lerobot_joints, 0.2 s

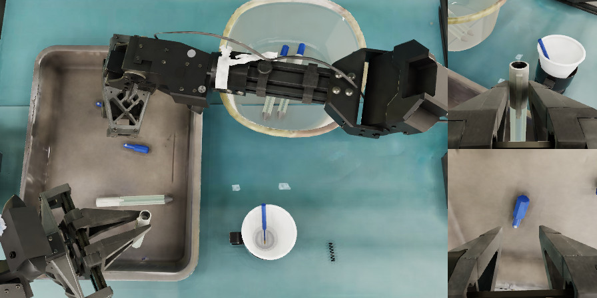R joints -11 56 -51 -2 65 167, 131 178 54, 10 34 -94, -99 -2 -11, 30. L joints -44 -4 50 90 62 -138, -86 105 178, 40 -85 -34, -88 -46 11, 14. Camera -157 -4 812, 26 0 -97, 1 -100 0
{"right_j1.pos": -11.1, "right_j2.pos": 55.8, "right_j3.pos": -50.9, "right_j4.pos": -2.4, "right_j5.pos": 64.5, "right_j6.pos": 167.5, "right_grip.pos": 45, "left_j1.pos": -44.3, "left_j2.pos": -3.9, "left_j3.pos": 49.5, "left_j4.pos": 89.9, "left_j5.pos": 61.9, "left_j6.pos": -138.1, "left_grip.pos": 21}

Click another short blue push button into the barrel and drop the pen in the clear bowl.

{"right_j1.pos": -11.3, "right_j2.pos": 55.7, "right_j3.pos": -48.5, "right_j4.pos": -2.3, "right_j5.pos": 62.0, "right_j6.pos": 167.2, "right_grip.pos": 46, "left_j1.pos": -44.3, "left_j2.pos": -3.9, "left_j3.pos": 49.5, "left_j4.pos": 89.9, "left_j5.pos": 61.9, "left_j6.pos": -138.1, "left_grip.pos": 0}
